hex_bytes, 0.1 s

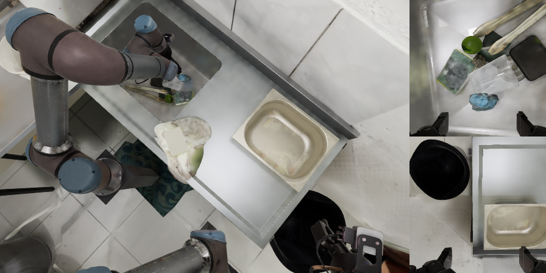R 313 593 -131, 29 89 35, -75 -1 66, 88. L -153 1117 546, 26 96 -11, -65 26 71, 88. Camera 1893, 0 98 17, 100 0 0

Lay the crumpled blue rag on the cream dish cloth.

800800800800800800000805800860800800800000
